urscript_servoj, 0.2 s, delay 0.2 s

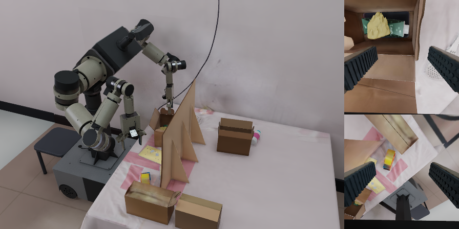R joints -148 -61 47 105 88 -132 -65, 329 -438 382, -1 -1 -100, -69 -72 2, 76. L joints -9 82 131 92 -45 -119 -64, 289 203 183, 7 -8 -99, -19 98 -9, 71. Camera 886 -1413 1325, -28 78 -56, 94 34 0
servoj([-2.5781, -1.0731, 0.8152, 1.8367, 1.5392, -2.3120, -1.1359]) # right
rq_move(0) # right
servoj([-0.1555, 1.4389, 2.2851, 1.5997, -0.7865, -2.0731, -1.1113]) # left
rq_move(15) # left

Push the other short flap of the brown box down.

servoj([-0.1433, 1.4605, 2.3181, 1.5475, -0.7591, -2.0189, -1.1029]) # left
rq_move(20) # left
